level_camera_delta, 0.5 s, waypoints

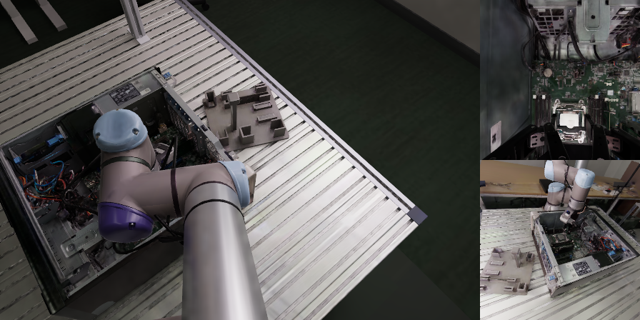R -184 733 291, 0 100 -1, -62 0 79, 45. Camera 824, 1 87 49, 100 -1 0

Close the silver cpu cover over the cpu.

R524524519500500500500
